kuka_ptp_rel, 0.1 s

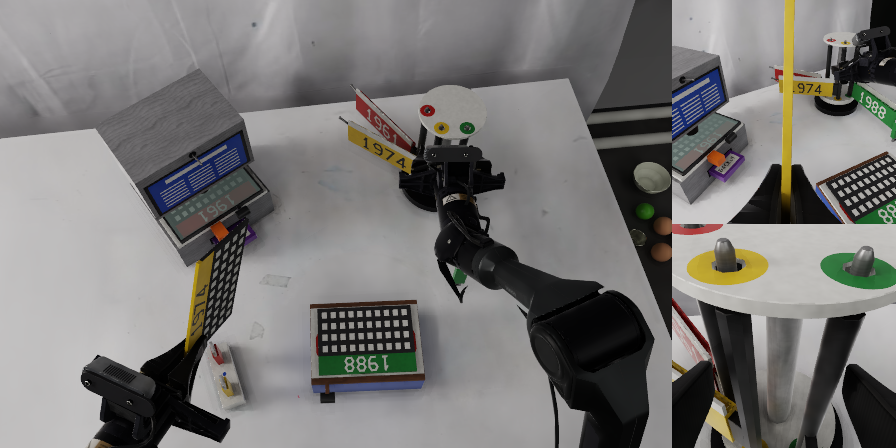R joints 18 118 -66 46 -33 -32, 542 -220 144, 94 -13 -33, -13 -99 0, 73. L joints -31 35 -31 4 18 -4, 212 161 300, 82 -48 -29, -51 -86 -4, 4. Camera 3 7 944, 47 -3 -88, -11 -99 -2

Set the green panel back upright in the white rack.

R: PTP_REL {A1 -0.08, A2 -0.01, A3 0.05, A4 -0.36, A5 0.02, A6 0.23}
R: GRIP(67.7)
L: GRIP(0.0)
